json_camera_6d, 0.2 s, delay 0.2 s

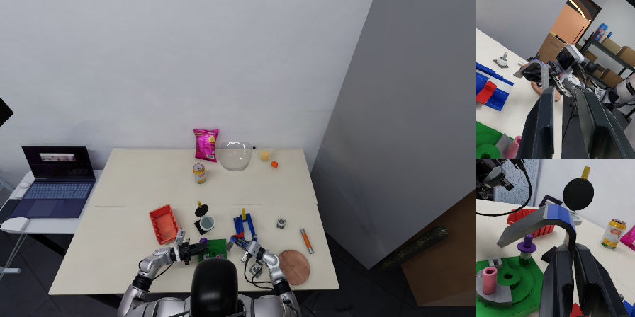R -16 334 976, -88 -42 22, 47 -80 37, 5. L -124 342 905, 98 -21 2, 7 26 -96, 18. Camera 1089, 2 -65 -76
{"right": {"position": [-0.016, 0.334, 0.976], "rotation": [-0.021, -0.426, -0.905, 0.469, -0.803, 0.367], "gripper": 0.005}, "left": {"position": [-0.124, 0.342, 0.905], "rotation": [-0.196, -0.943, -0.268, 0.075, 0.258, -0.963], "gripper": 0.018}}

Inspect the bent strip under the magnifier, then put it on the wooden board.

{"right": {"position": [-0.052, 0.333, 1.027], "rotation": [-0.250, -0.444, -0.860, 0.541, -0.801, 0.257], "gripper": 0.000}, "left": {"position": [-0.129, 0.341, 0.906], "rotation": [-0.189, -0.943, -0.276, 0.089, 0.263, -0.961], "gripper": 0.019}}
